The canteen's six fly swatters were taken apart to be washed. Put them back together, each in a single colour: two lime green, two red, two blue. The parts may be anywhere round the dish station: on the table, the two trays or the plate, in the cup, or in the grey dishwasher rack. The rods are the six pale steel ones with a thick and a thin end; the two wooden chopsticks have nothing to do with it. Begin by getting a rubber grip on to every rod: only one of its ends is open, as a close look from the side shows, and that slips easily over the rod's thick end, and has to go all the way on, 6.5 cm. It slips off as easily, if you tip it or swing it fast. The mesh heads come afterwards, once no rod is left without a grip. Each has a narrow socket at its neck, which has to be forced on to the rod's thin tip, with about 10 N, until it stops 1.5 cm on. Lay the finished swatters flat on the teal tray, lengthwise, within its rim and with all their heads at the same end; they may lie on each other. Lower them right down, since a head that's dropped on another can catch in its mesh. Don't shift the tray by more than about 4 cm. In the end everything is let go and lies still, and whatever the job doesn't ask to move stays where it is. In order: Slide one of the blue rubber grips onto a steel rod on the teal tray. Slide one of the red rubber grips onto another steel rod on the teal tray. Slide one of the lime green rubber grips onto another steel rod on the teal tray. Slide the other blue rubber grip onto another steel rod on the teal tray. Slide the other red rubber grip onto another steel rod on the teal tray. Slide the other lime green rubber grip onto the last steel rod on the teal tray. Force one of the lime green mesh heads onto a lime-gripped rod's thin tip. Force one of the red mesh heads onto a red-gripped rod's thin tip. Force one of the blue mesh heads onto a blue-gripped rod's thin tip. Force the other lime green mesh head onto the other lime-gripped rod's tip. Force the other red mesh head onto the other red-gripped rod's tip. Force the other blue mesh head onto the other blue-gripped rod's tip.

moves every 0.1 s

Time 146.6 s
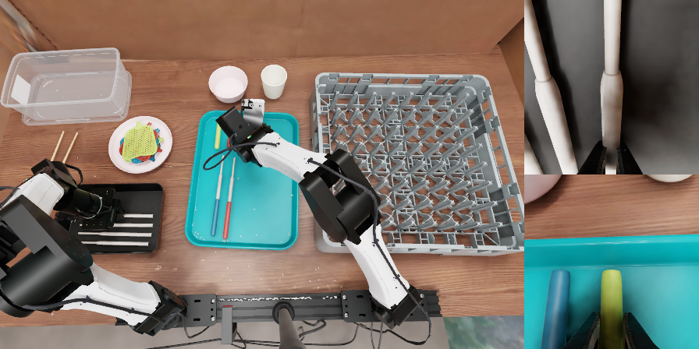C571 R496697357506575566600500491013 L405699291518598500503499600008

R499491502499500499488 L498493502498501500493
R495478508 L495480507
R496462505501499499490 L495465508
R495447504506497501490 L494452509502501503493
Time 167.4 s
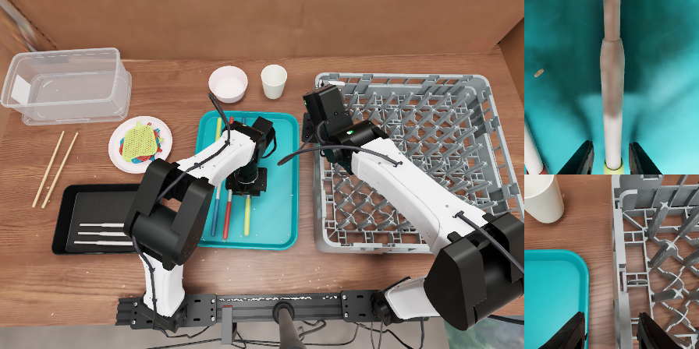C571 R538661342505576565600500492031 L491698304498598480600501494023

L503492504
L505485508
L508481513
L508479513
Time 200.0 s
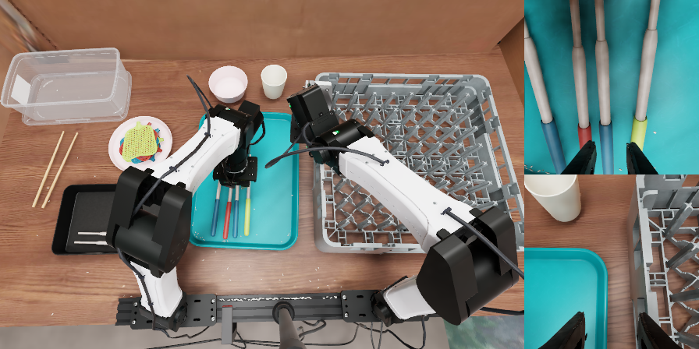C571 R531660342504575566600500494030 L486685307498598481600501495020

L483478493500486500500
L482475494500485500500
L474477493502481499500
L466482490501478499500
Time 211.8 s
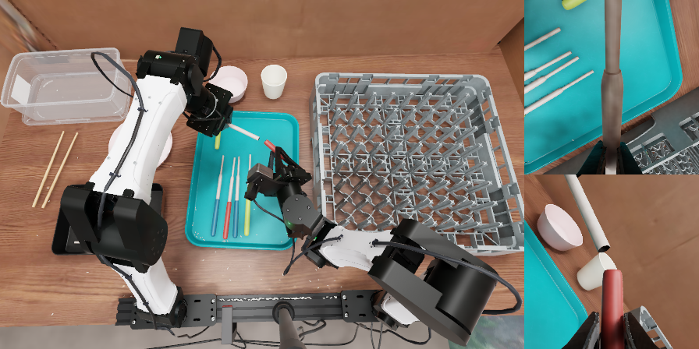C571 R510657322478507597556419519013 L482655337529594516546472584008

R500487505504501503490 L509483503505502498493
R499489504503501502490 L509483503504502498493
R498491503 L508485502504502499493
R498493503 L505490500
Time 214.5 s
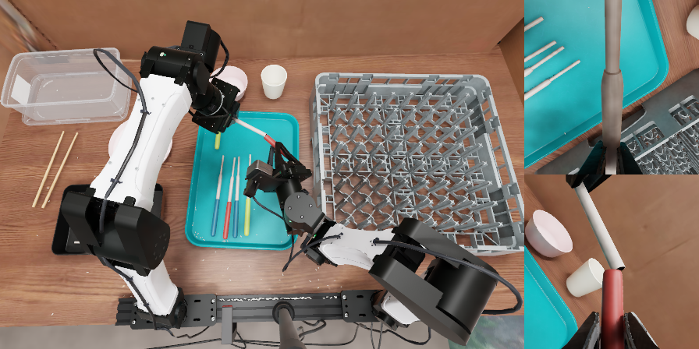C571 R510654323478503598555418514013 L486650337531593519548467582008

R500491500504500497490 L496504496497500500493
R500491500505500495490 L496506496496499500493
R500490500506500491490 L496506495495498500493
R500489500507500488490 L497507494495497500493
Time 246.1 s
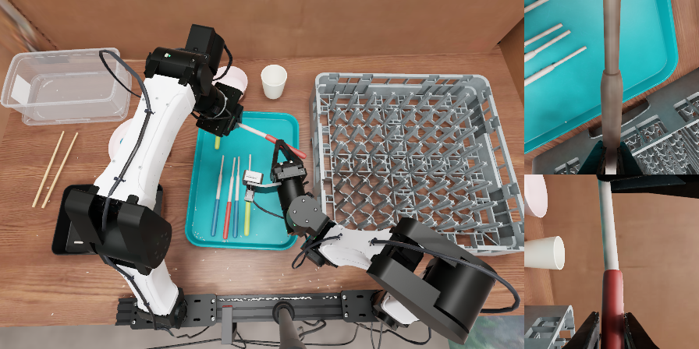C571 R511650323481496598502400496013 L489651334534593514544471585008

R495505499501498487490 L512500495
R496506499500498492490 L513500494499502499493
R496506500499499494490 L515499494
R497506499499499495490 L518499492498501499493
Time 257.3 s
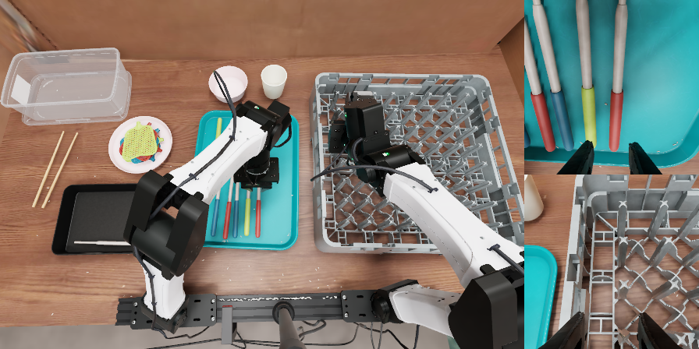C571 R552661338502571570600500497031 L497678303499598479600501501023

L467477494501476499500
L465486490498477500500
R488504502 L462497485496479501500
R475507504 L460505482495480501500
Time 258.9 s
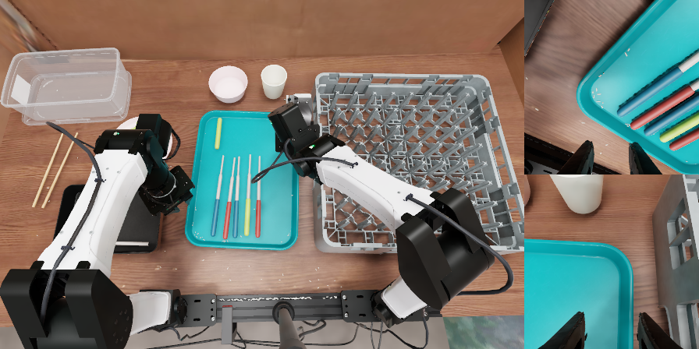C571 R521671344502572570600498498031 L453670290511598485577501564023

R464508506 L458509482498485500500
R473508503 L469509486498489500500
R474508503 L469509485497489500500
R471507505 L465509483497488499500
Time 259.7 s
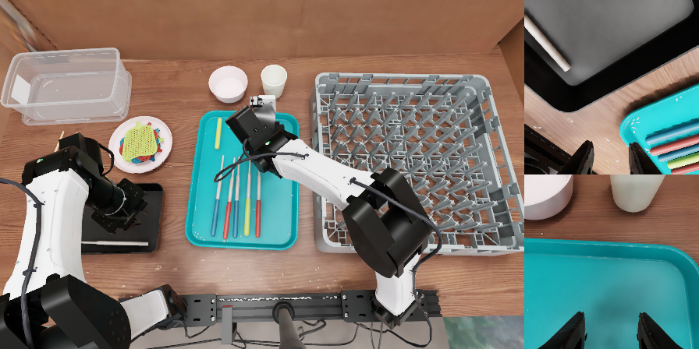C571 R502677347503572570600498498031 L430670283515598491554499584023

R464509506 L459509480497486499500
R472509502 L469509484497490499500
R471510502 L469511485497490499500
R467510504 L465513486497487499500
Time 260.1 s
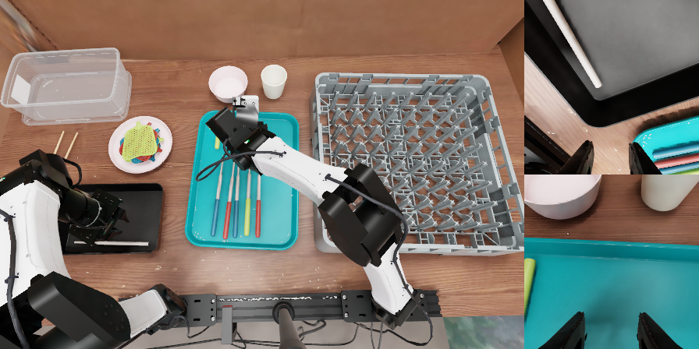C571 R492680349503572570600498498031 L419670278517598493542499591023

R461511506 L459514485497485499500
R459514504 L463523488498484499500
R459515505 L467532490499484500500
R461513505 L475536489498484498500
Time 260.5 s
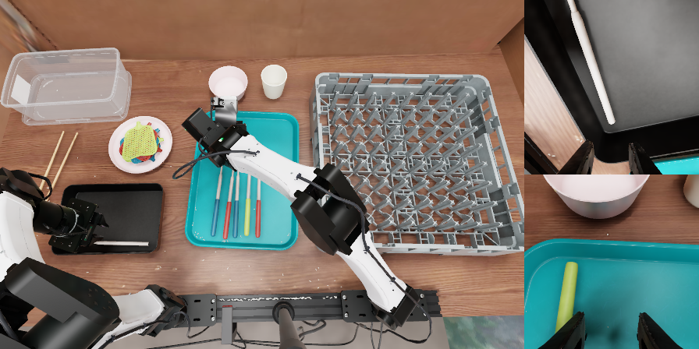C571 R478684352503572570600497498031 L406675276515599499526498597023

R475509503 L490530486496488496500
R484510505 L499532487495489495500
R490511508 L501532491496489496500
R491513509 L502534490496488495500
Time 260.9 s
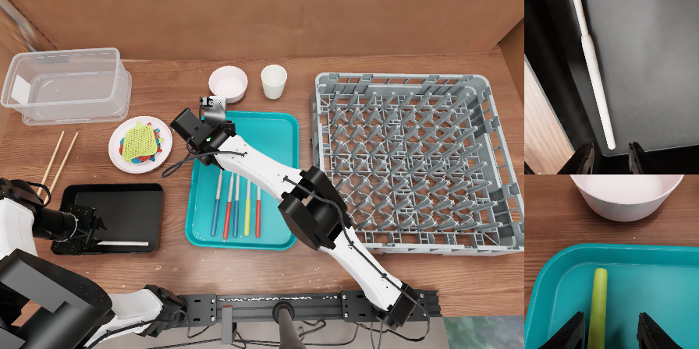C571 R472686354502571570600499498031 L403681276514599500518498598023

R494516507 L503532489495489494500
R496515506 L504528489496490495500
R497511505 L504526490496491495500
R498509505 L505524490496491495500
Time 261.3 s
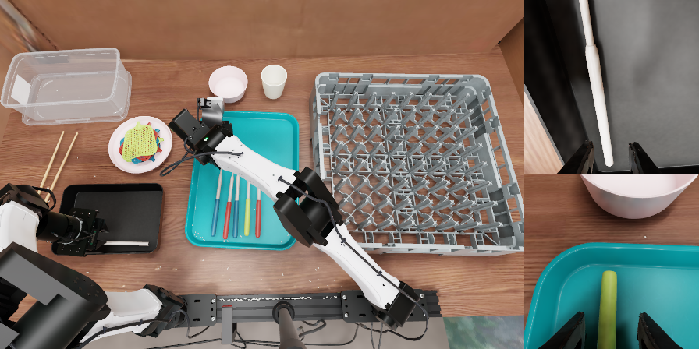C571 R470690356502571570600499498031 L403686275514599500512498599023

R498508505 L504523490496492495500
R498509505 L505523490496492495500
R498511504 L505523490496492495500
R499510503 L506521490496493495500
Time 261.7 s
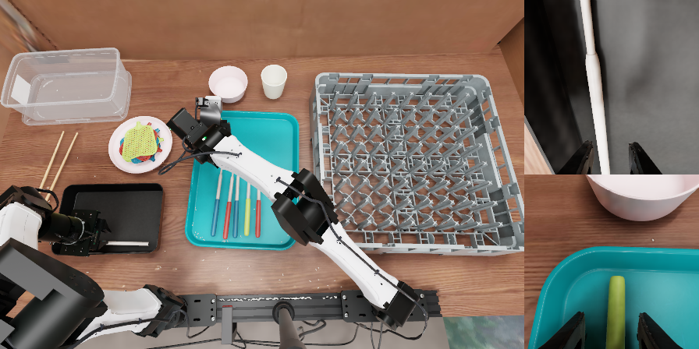C571 R469691357502571571600499498031 L402689275514599500508499600023

R500508501 L506518489497494495500
R501506501 L506516490497495495500
R501505501 L506515490497495495500
R501505501 L506514491497496495500
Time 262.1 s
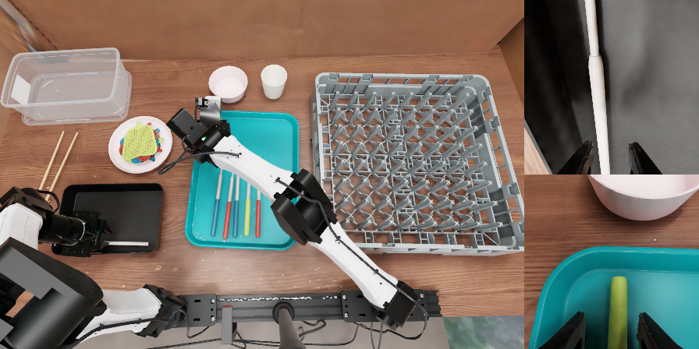C571 R468691357502571571600499498031 L402690275515599500507499600023

R501506500 L506514491497496495500
R502506500 L505511493498497496500
R502503500 L503506496499498498500
L502502499
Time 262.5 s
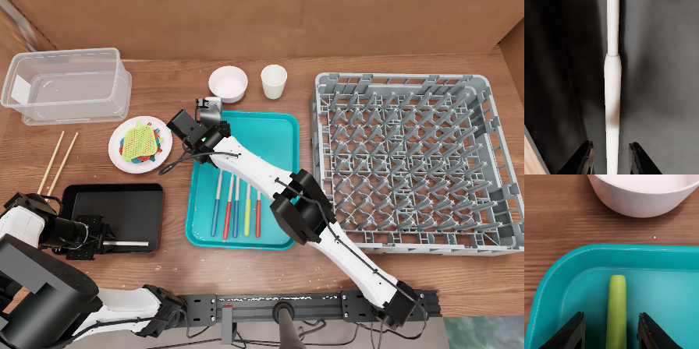C571 R469693357503571570600498497031 L404693273518598498504501600023

hold
hold
hold
R502507499499501500500 L502507499
R504512499499502500500 L503512498
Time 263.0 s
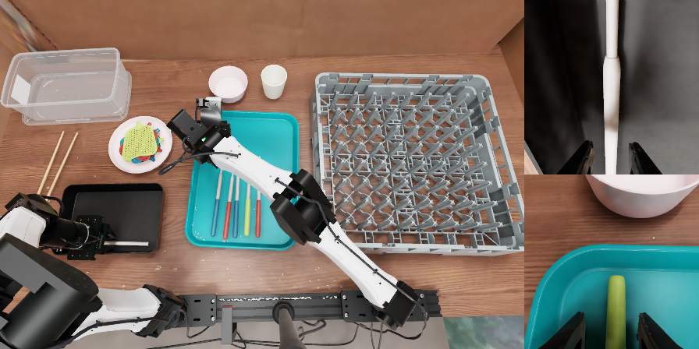C571 R469692357503571571600499497031 L404694273518598499503501600023

R504516499 L504515497
R503521499 L503514498
R503522498 L501511499
R504521498 L501509499
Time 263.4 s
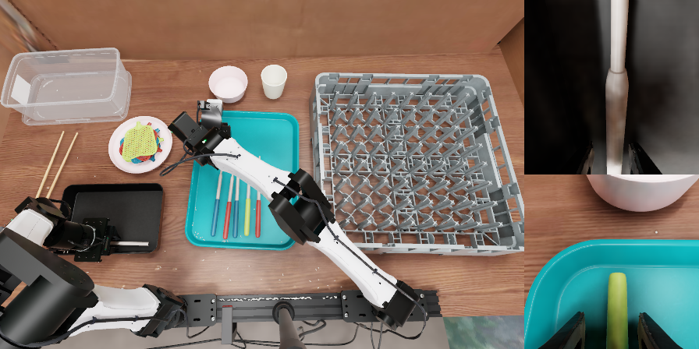C571 R469696358503571571600500495031 L405699272518598498503501600023

R504516498 L500505499
R503512498 L501505499
R503509499 L501505499
R503509499 L501504499
R503509499 L501504499
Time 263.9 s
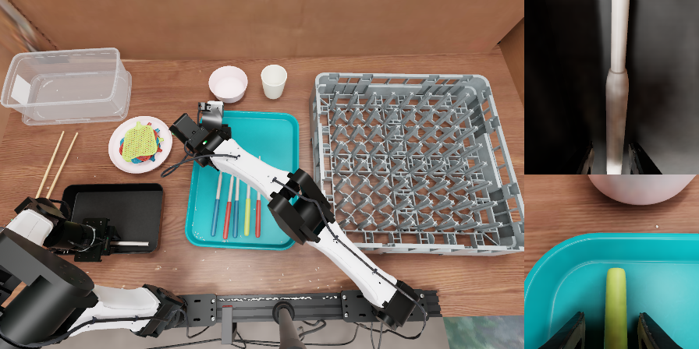C571 R469697357504571571600500495031 L405699272518598499503501600023

R503509499 L500504499
R503509499499500499488 L501505499499501500490
R503507498499500499488 L501505499499501500490
R502507498499500499475 L501505498499501500482
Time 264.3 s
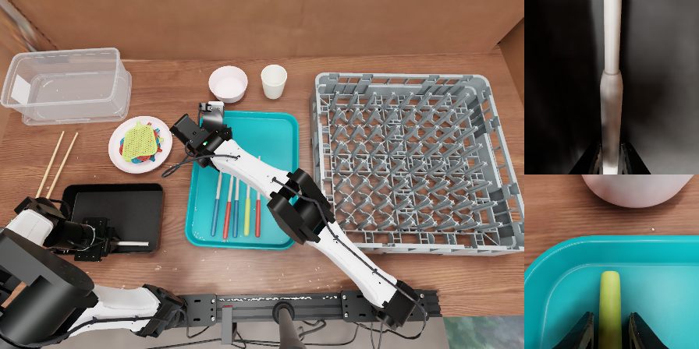C571 R469697358505569572600499494017 L404699273518598500503499600011

R500507496498499500480 L501505497498501499486
R500508496497499500488 L502505497498501499493
R500508496497499500488 L502505497498501499493
R500494496497499500488 L497492501498501499493
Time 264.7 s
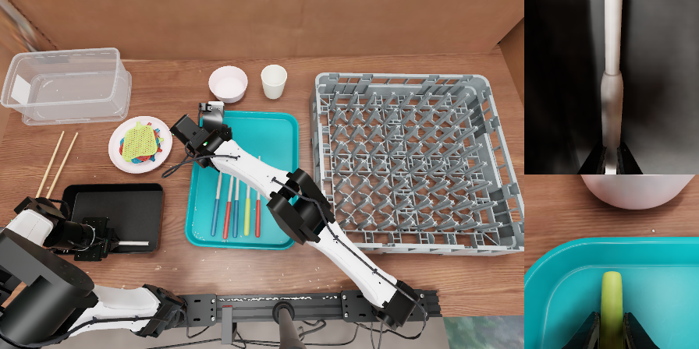C571 R469697358505569573600499494013 L404699273518598500503499600008

R499482497497499500490 L493480506
R501467495498499500490 L493465506
R501455495501498502490 L491453508502501503493
R505450493506496501490 L500453517505502505493
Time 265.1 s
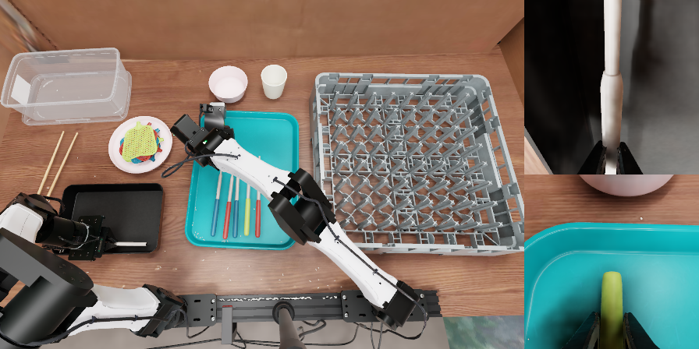C571 R473697355508573568600494495013 L406692272524597495503504600008

R511446489510494498490 L508456527507504506493
R512442489513492497490 L516460531507505505493
R513439491515491495490 L522465534508505504493
R513439492516491494490 L525467536509504503493
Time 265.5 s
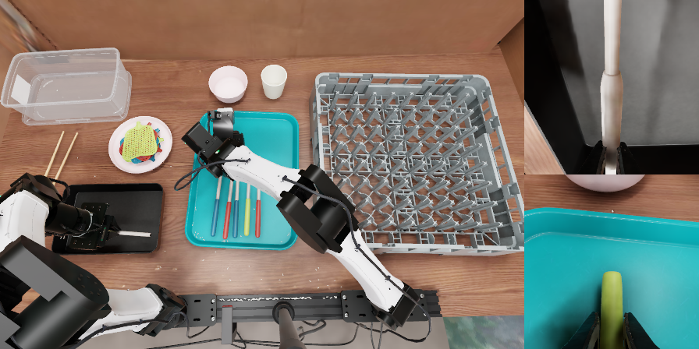C571 R480693350506569572599490501013 L412684279522598497509501600008

R512442490517491492490 L527468537509504502493
R506448494514493494490 L518473529508502502493
R505450493514493494490 L519473529508502502493
R507448492515492495490 L523472530508503502493
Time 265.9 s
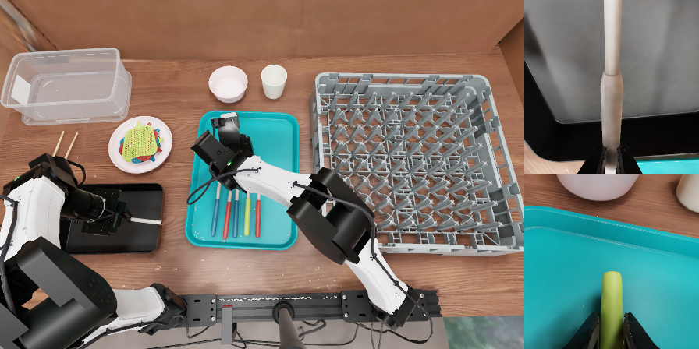C571 R485689346505562578598482508013 L419681286522598499514498599008

R511446489516492493490 L529469535509504501493
R505448493514494495490 L521472528508502501493
R505449493514494495490 L522471527508502501493
R507451491515493495490 L525470529508503501493
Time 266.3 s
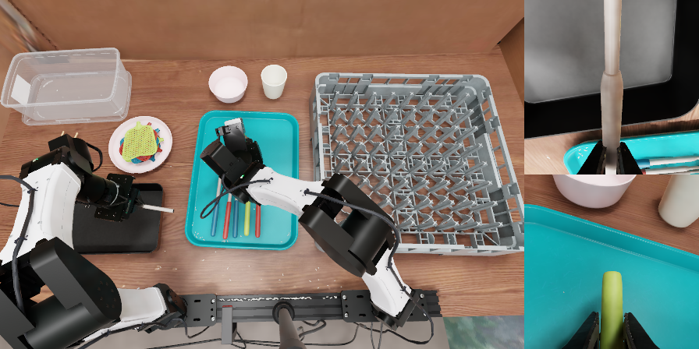C571 R490685342503555584596475513013 L427677294522597501518495598008

R511450487515492493490 L531468534509505501493
R506453492513494494490 L523472527508503500493
R506453492513494494490 L524473525507502499493
R507453491514493494490 L527473527507503499493
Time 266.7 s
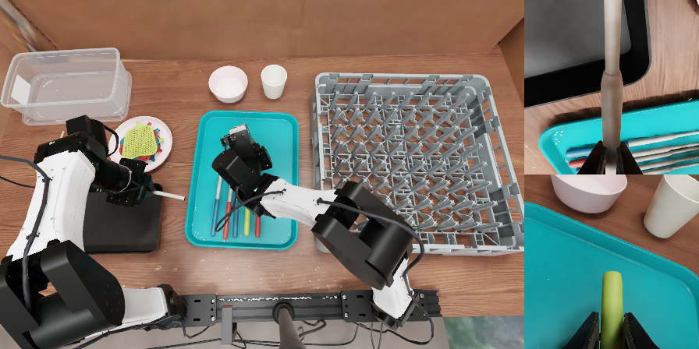C571 R495681338500548588593467518013 L435672302522597505523490597008

R511453487515492493490 L533472533507504499493
R506456491513494495490 L525478524505503499493
R506457490512494494490 L525479523505503498493
R508457489513494494490 L528477525505503498493
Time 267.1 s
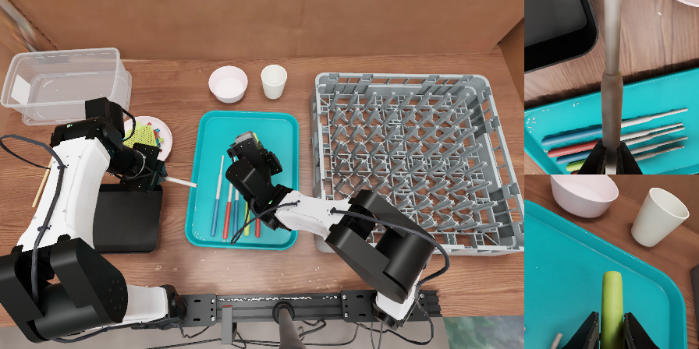C571 R500677334497541591589459521013 L443669309523597508527486595008

R511455487515493493490 L534473531506505498493
R506459491513494495490 L527477523505504498493
R507461490512494494490 L526477522505503498493
R509461489513493494490 L529476524505504499493
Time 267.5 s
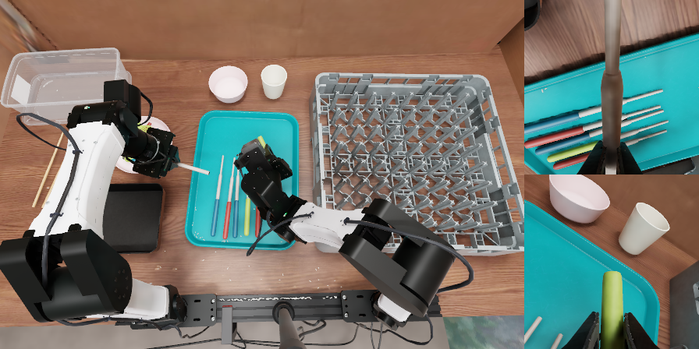C571 R505673330493533594584451523013 L451665317524596510531482593008

R511459486514492494490 L535474530506505498493
R505463491511494495490 L527478522505504498493
R504465492511493494490 L526478521505503498493
R505463492512492495490 L530476523505504498493
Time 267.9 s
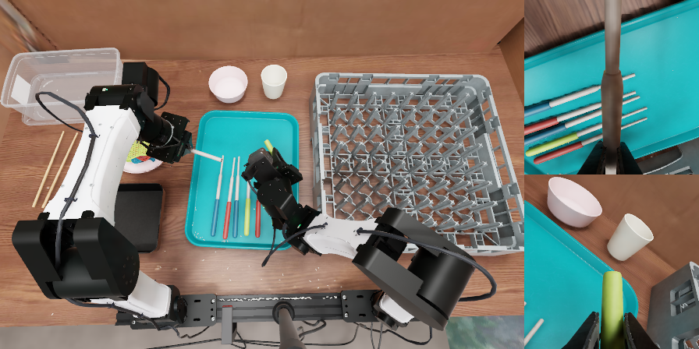C571 R509670326489526596578443524013 L459662325526596512535479591008

R508462489513491494490 L537473528506506498493
R503465493511493496490 L528477519505505499493
R501467496511493495490 L528477518505504498493
R501467498512493496490 L529476519505504498493
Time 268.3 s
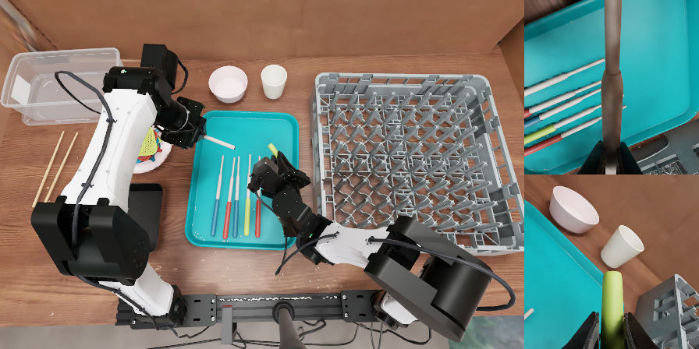C571 R512666322483520597572435526013 L467658332527595514539476589008

R502466498512493496490 L533476521506505498493
R501467498512494496490 L531478517505505498493
R497467500511494497490 L527480509505505498493
R495469503511495497490 L524481505505504498493
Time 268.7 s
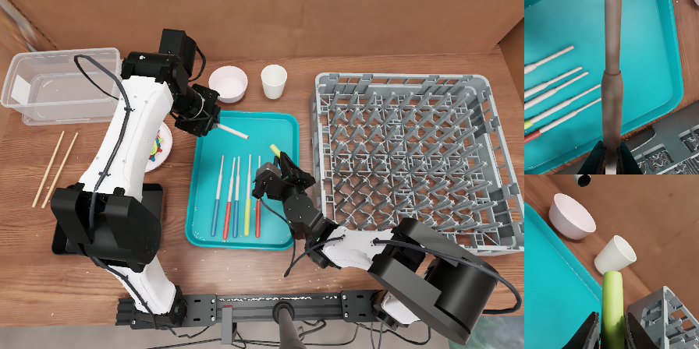C571 R513664321479515597566429525013 L475656337529595516543473586008

R494469504510495498490 L522482502504504498493
R494471504510496499490 L520483502504504498493
R494473503509496499490 L518484501504504499493
R495475503508497500490 L517484500504503499493
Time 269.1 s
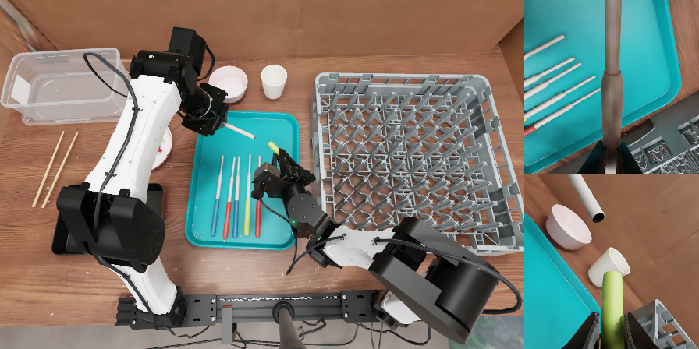C571 R512661322475511596562426524013 L479655337529594516545472585008

R496478504507497499490 L517484501504503498493
R496477504507497500490 L516483502504503498493
R496478503507497500490 L514483503505503498493
R496479503506498501490 L512484503504503499493
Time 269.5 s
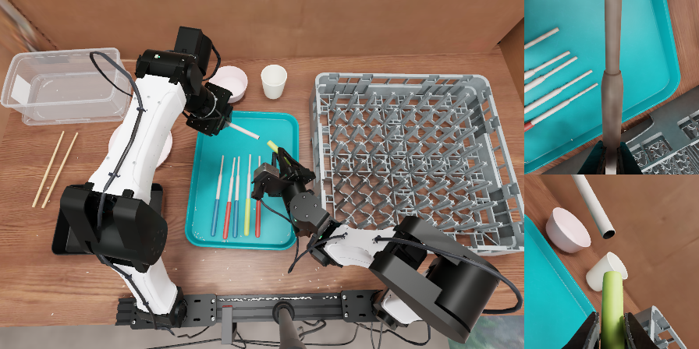C571 R511660322473509596560423524013 L482654337530594516546471584008

R496480502506499502490 L511485502504502499493
R497480502505499503490 L510485502504502499493
R497481503505500503490 L508486501504502499493
R497482503504500502490 L507485501504502499493
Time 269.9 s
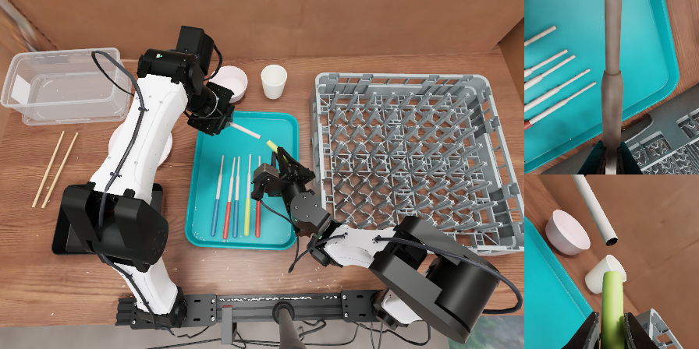C571 R511659322472508596559423524013 L482654337530594516546471584008

R498483503504500503490 L507486501504502499493
R498483503504500503490 L506486501504502499493
R498484502504500503490 L504490500
R497486502503500503490 L502492499
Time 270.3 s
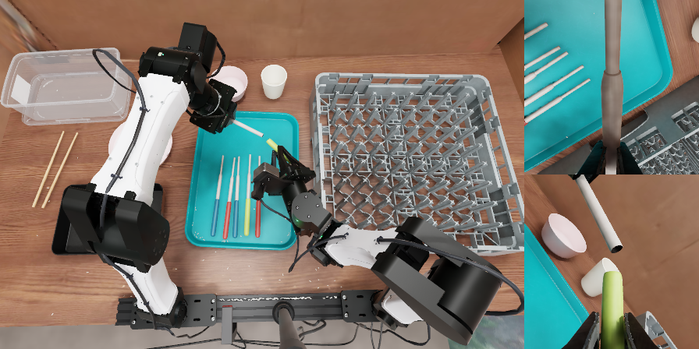C571 R511657322472506596560423522013 L484652338531593518547469582008

R497491502 L501493499
R498495501 L500494499
L500494499
L500496498
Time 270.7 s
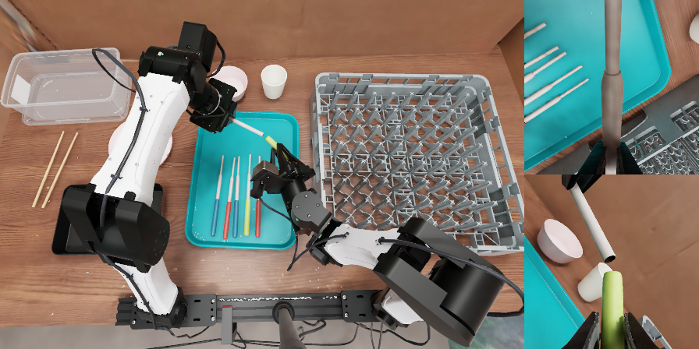C571 R511655323472504596561423521013 L484652338531593518547468582008

L500496498
L500496499
L500497499
hold
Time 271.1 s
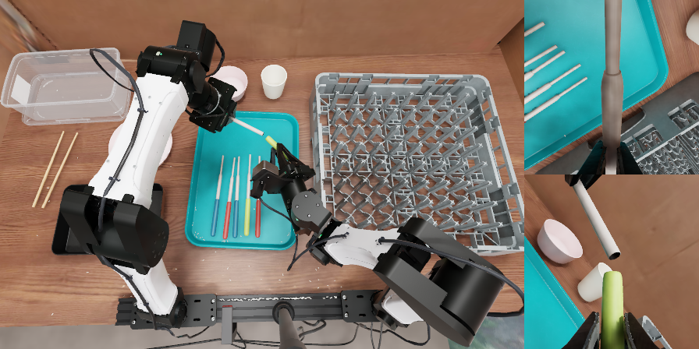C571 R511655323472504596561423521013 L484651338531593519547467582008

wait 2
R500498500
R500496500501500501490
R500497500
hold
L506501498500501500493
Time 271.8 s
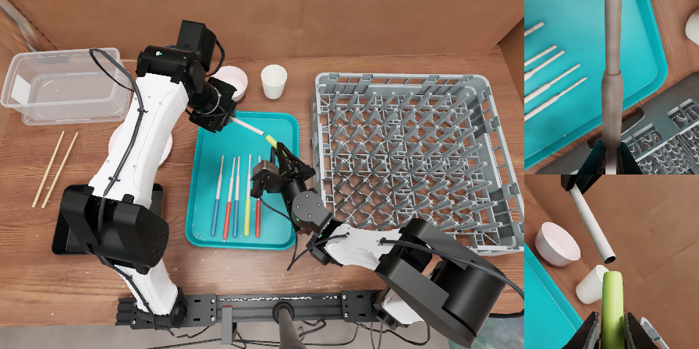C571 R510654323472503596561424520013 L484651338531593519547467582008

L512501495499503500493
L511501495
L509501497
L508502497500502500493
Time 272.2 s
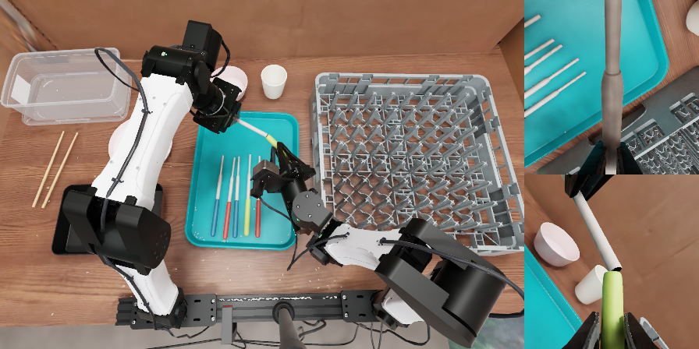C571 R511654323472503596562424520013 L487650337532593519549467581008

L509502497
L510503495
R500499500501500499490 L508503496
R500495500503500498490 L507503497
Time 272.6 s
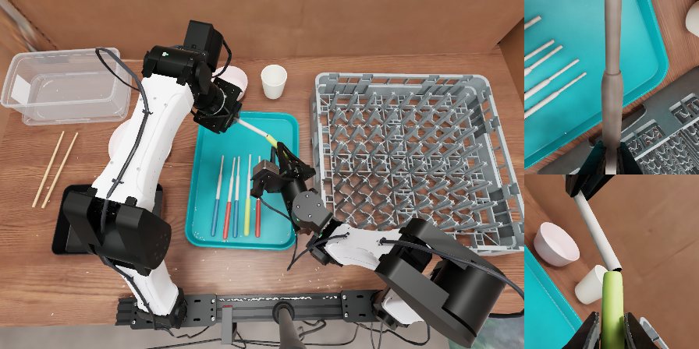C571 R511654323472503596562424520013 L487650337531593519549467580008

R500493500505500497490 L506503498
R500491500506499496490 L505503498
R499492500505499495490 L503505499499500499493
R498495499504499495490 L502508499
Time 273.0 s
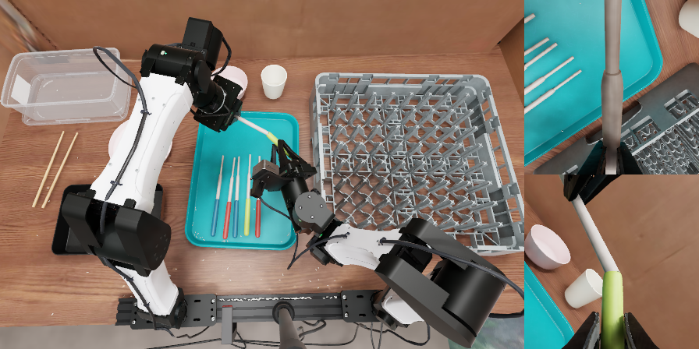C571 R511651323473499596559421515013 L487648338532592521549465580008

R498497499503499497490 L501510498
R498498499 L501511498497500500493
R498499500 L501512498497500500493
L501512498496500500493
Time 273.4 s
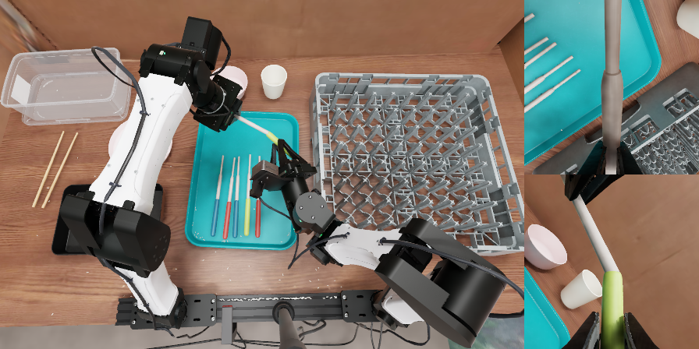C571 R511650323473498596558420514013 L487647337532592521549464580008

L501512498496500500493
R498500500 L501512498497500500493
R498500500 L501512498497500501493
R498500499 L500511497496500501493
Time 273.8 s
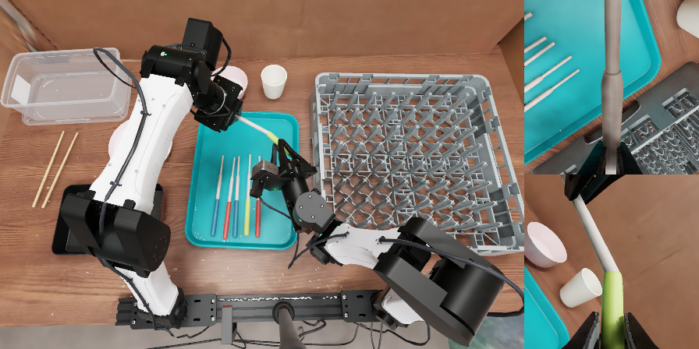C571 R511651323474498596557419514013 L488648338533592521549464580008

R498498499 L500509497497500501493
R498498500 L500508498
R498498499 L500508498497500501493
R498498499 L500507498
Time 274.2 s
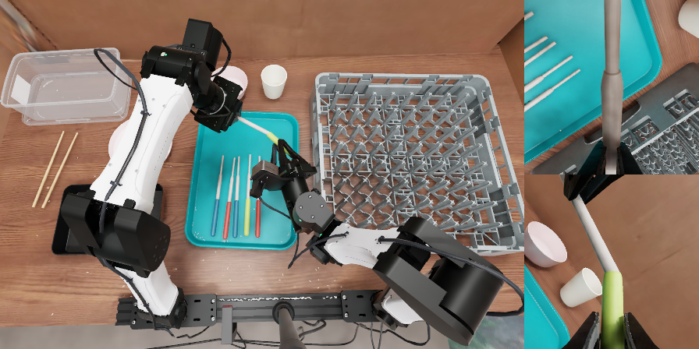C571 R511651323474498596557419514013 L488649337533592521548465580008

R499498499 L500506499
R499498499 L500506499
R499498499 L500506499
R499498500 L500506500
R499498500 L500505500
R498497500 L500504500
R498497500 L500503500
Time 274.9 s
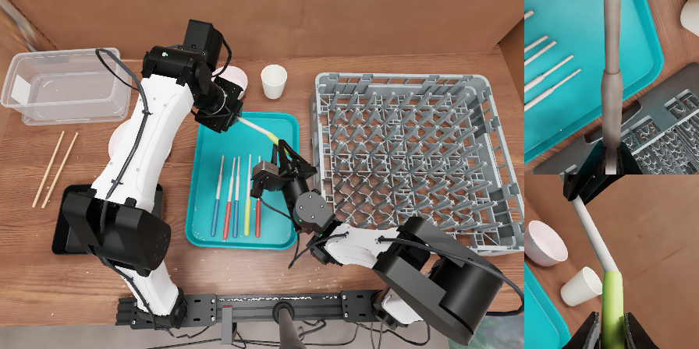C571 R511651323473498596557419514013 L488649337533592520548465580008

R498497500 L499503500
R498497500 L500503500
R498497500 L500503500
R498497500 L500503500
R498497500 L500503500
R498497500 L500503500
R498497500 L500503500
R498497500 L500503500
R498497500 L500503500
R499496500503499495490 L499504498498499501493
R499494500505499490490 L498504496497498501493
R499493500507500485490 L498505495495496501493
R499492499508500482490 L497505493494495501493
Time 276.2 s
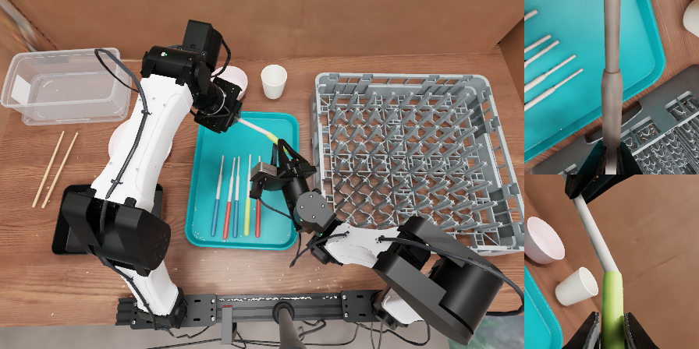C571 R511651323472497596549414512013 L487649337533593519546467582008

R499492499508501481490 L499505493495496500493
R500492499508501481490 L501504494496497501493
R500493500508501481490 L502504494496498500493
R500492500508501481490 L502503494496498500493
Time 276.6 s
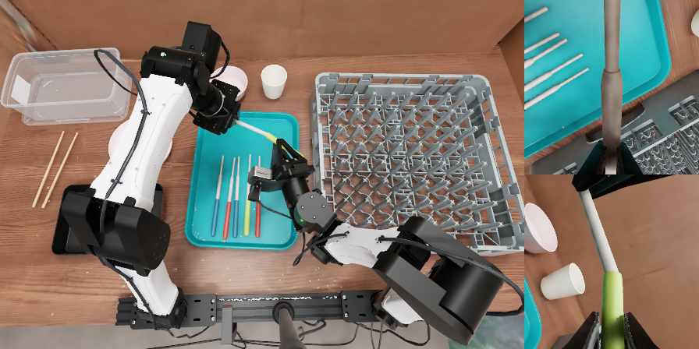C571 R511650323472496596533406506013 L486650336532593517544469585008

R500493500508501481490 L503503495497499500493
R500494500507501482490 L504503495
R501494500507501482490 L505502495
R501495500507501482490 L506502495
